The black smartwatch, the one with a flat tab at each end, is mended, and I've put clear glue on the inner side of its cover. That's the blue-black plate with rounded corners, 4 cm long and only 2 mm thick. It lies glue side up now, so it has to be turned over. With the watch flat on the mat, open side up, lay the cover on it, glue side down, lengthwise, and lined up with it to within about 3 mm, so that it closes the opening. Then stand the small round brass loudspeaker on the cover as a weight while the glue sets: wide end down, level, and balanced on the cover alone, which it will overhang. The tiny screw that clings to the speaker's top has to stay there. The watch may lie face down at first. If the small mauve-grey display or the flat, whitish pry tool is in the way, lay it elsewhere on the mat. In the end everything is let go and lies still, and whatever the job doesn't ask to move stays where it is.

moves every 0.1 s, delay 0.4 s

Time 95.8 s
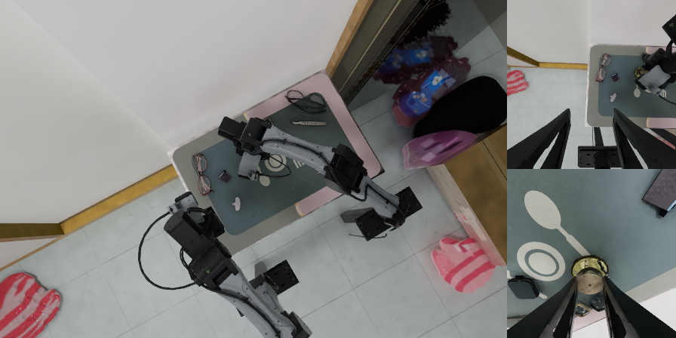C583 R505817305500600501402500520036 L467762253477588540586499552058

R536450496502500504500
R552453497501500504500
R564466498501499502500
R569477503501499501500
R556489504
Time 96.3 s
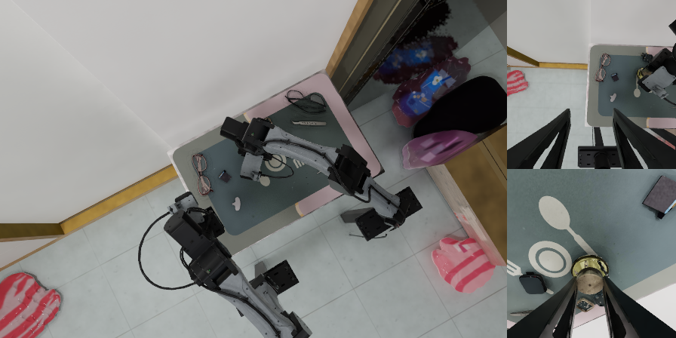C583 R508812303500600501402500520036 L467762253477588540586499552058

R541495505
R520500506501497502500
R510502505
R504498505
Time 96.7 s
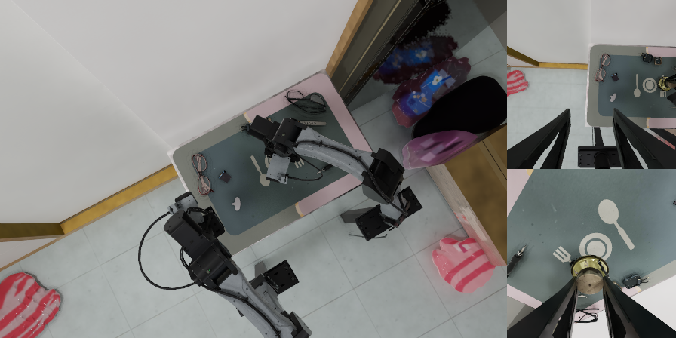C583 R529804301501600500402501522036 L467762253477588540586499552058

R504495504
R505494503
R504494503
R505494503
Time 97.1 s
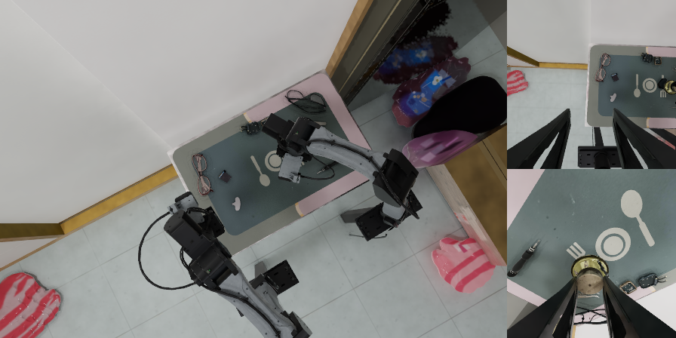C583 R535806302501600500402501521036 L467762253477588540586499552058

R504494504
R504494504
R504494504
R504494504
R504494504
R504494504
R504494504
R503494502
R502494501
R500494500
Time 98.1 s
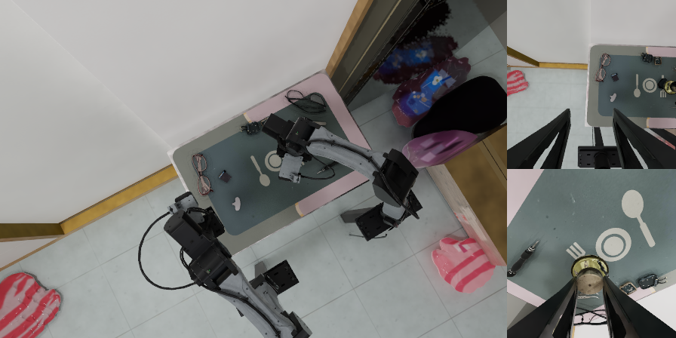C583 R535807302501600500402501520036 L467762253477588540586499552058

R500496500
R500497500
R500497500
R500497500
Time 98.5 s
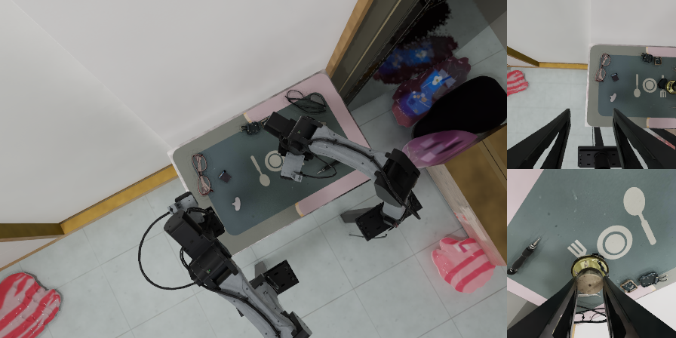C583 R536806303500600501402500519036 L467762253477588540586499552058

R500497500
R500497500
R500497500
R500498500
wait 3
R499507503
R498513506
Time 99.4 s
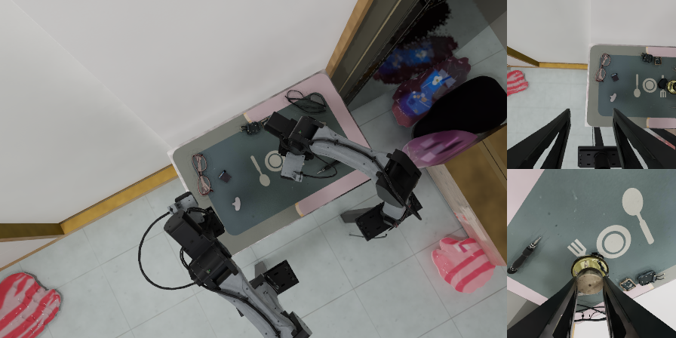C583 R536805303499600501402499519036 L467762253477588540586499552058

R499514506499501499500
R499517505498500497500
R499519504498500497500
R498520503498500497500
R499519502497500497500
R500519501497500496500
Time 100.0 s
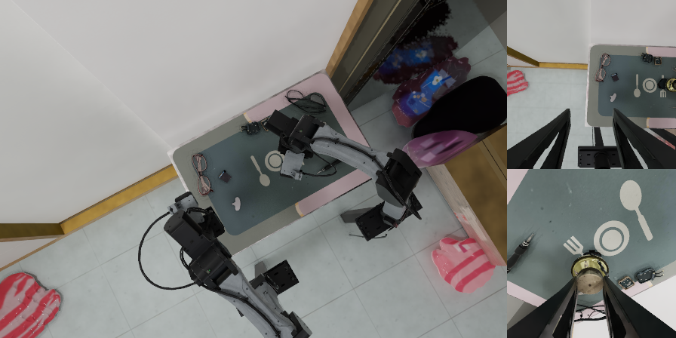C583 R535806305497600503402497520036 L467762253477588540586499552058

R500520501497500496500
R499520500497500496500
R499519501498500497500
R499518501498500497500
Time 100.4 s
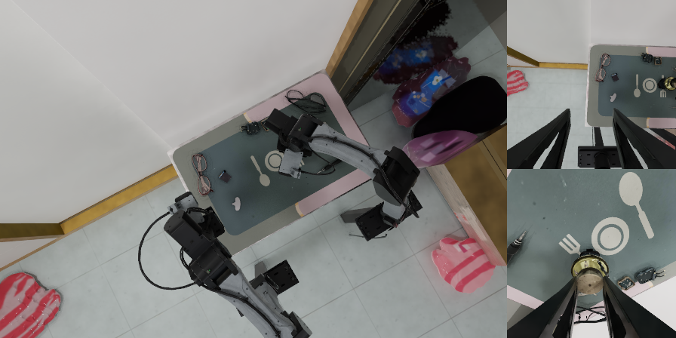C583 R534808306497600503402496520036 L467762253477588540586499552058

R501516500498500497500
R502516499497500496500
R502515499497500496500
R502514498497500496500
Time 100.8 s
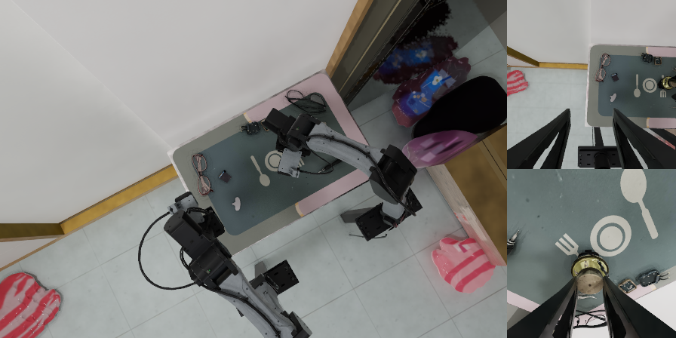C583 R533810307497600503402496520036 L467762253477588540586499552058

R502513498497500496500
R501513498498500497500
R501513499498500497500
R502513498497500497500
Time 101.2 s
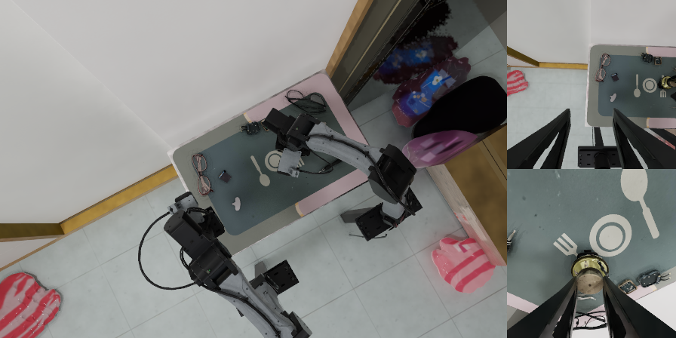C583 R533811307497600503402497520036 L467762253477588540586499552058

R502512498497500496500
R502512498497500496500
R501512498498500497500
R501512498498500497500
R502512498497500496500
R502512498497500497500
R501515498498500497500
R502517497497500497500
R502517497497500496500
R502515497497500496500
R501512498497500497500
R501508498498500497500
R501509498498500497500
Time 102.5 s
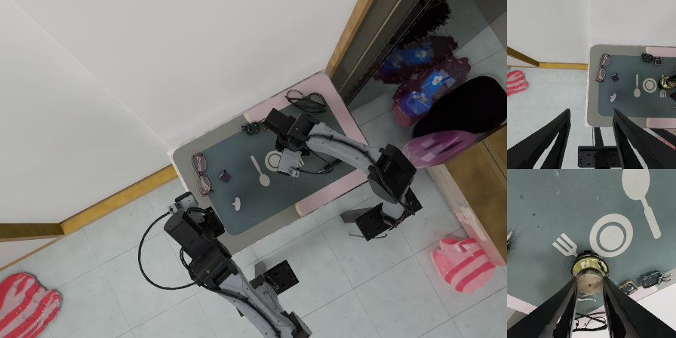C583 R534812307497600503402496520036 L467762253477588540586499552058

R501509498498500497500
R501508499498500497500
R501509499498500497500
R500509499498500497500
R500509499498500497500
R500509499498500497500
R500508499498500497500
R500509499498500497500
R499507499
R499505500
R499505500
R499505500
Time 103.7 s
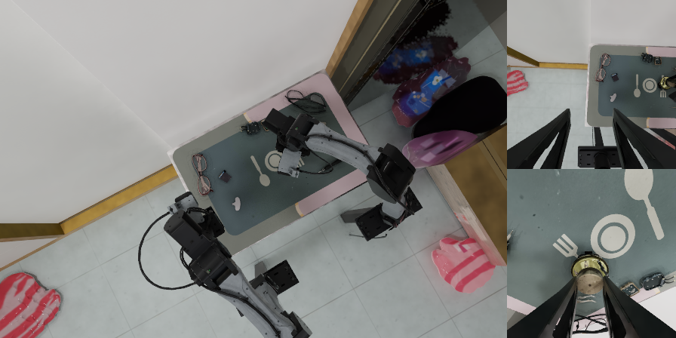C583 R534813307498600502402497520036 L467762253477588540586499552058

R499505500
R499505500
R498503500
R497501501
R498501500
hold
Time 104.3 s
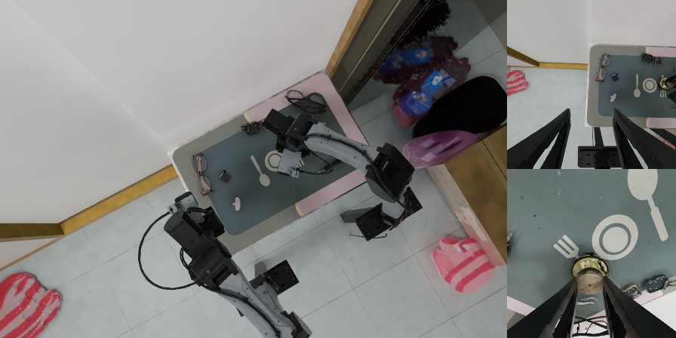C583 R534814307499600501402499520036 L467762253477588540586499552058

hold
hold
hold
hold
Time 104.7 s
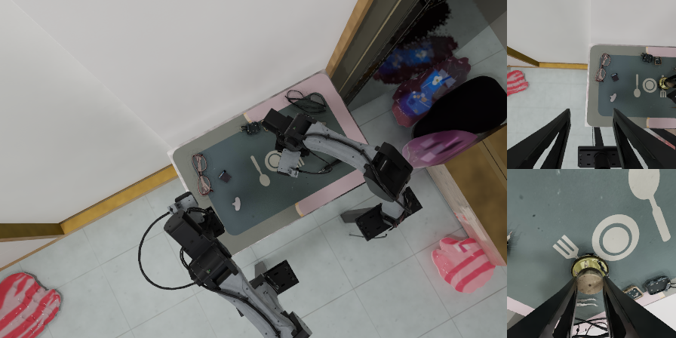C583 R534814307500600501402500520036 L467762253477588540586499552058

hold
R499501500500500500530
R499501500500500500530
R499500500500500500516
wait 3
R499491500501500503500
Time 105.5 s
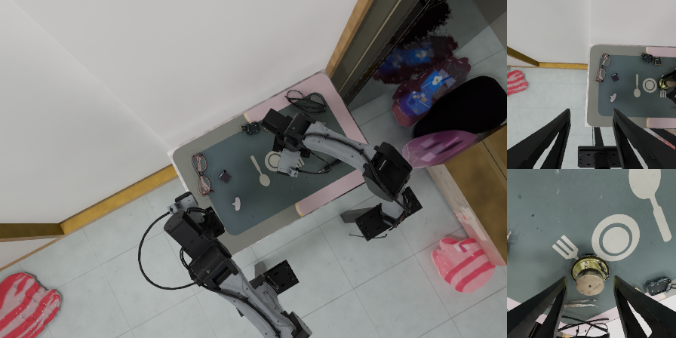C583 R534814307500600501402500520065 L467762253477588540586499552058

R497482502503500505500
R508470496502500503500
R519458490501501502500
R533446495501505502500
R543444503502510503500
R551450516502516503500
R553456522502519503500
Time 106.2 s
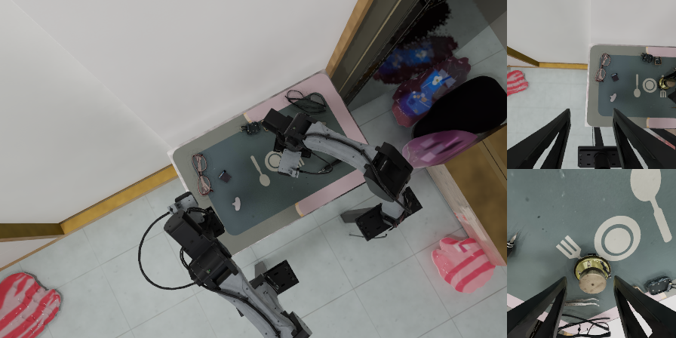C583 R536812306502600500402502520065 L467762253477588540586499552058

R548464522502518503500
R540467520503516503500
R527474513503511503500
R519479509503507503500
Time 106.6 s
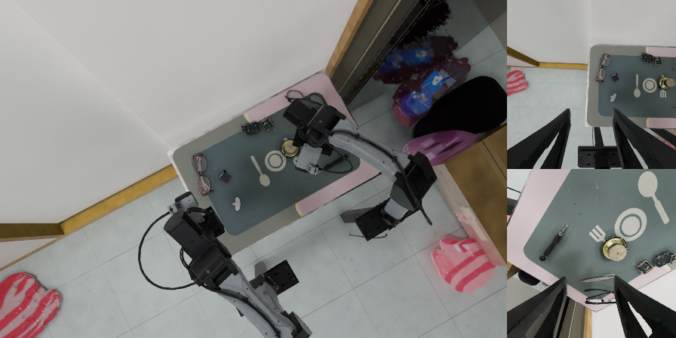C583 R550796307502600499405503531065 L467762253477588540586499552058

R507491508503504503500
R499500510503502503500
R497500507503501502500
R498500505
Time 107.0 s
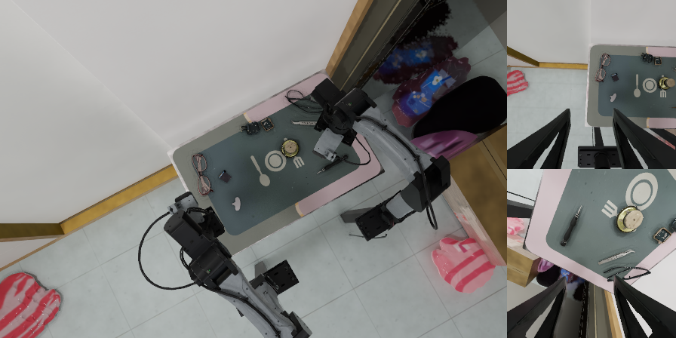C583 R563788313502600498412503547065 L467762253477588540586499552058

R500500503
R500500503
R500499503
R500499503
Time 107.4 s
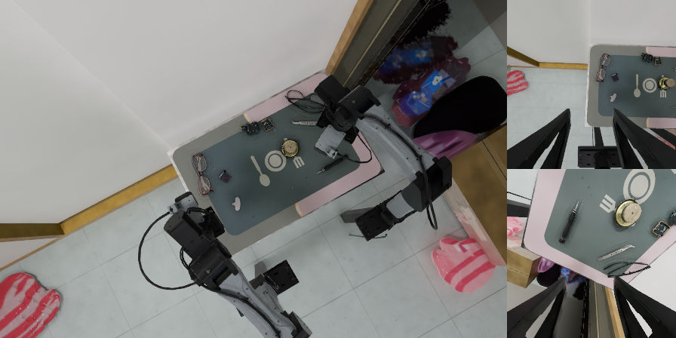C583 R564788315501600500413501549065 L467762253477588540586499552058

R500499503
R500499503
R500499503
R500499502
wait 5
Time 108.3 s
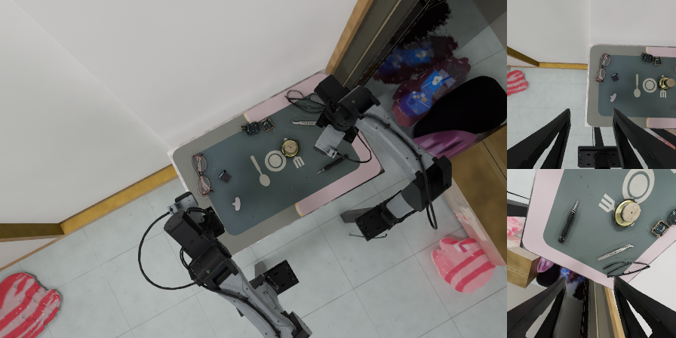C583 R563788315501600500413500549065 L467762253477588540586499552058

hold
hold
hold
hold
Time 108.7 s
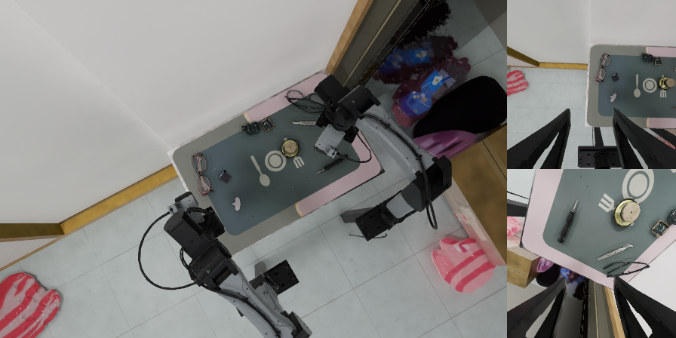C583 R563788316501600500413500549065 L467762253477588540586499552058

hold
hold
hold
hold
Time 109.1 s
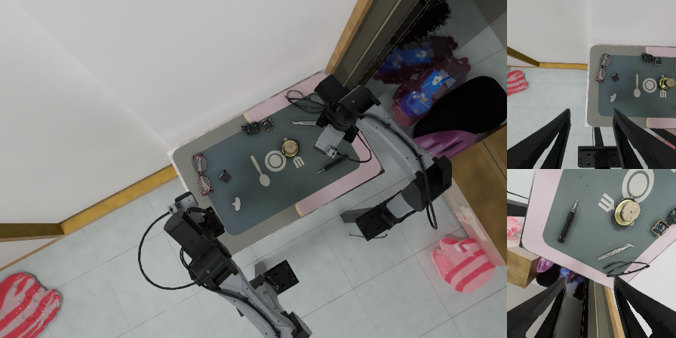C583 R563788316500600500413500549065 L467762253477588540586499552058

hold
hold
hold
hold
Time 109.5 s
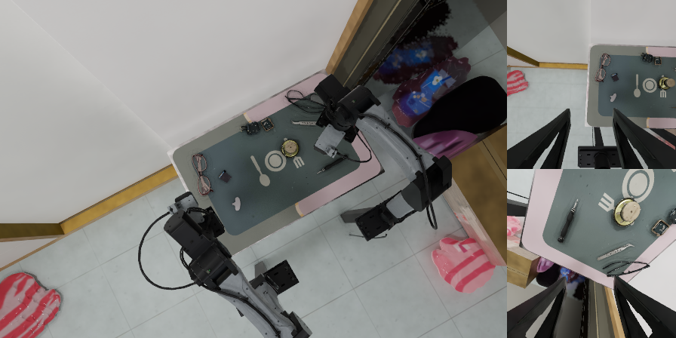C583 R564788316501600501413500549065 L467762253477588540586499552058

done
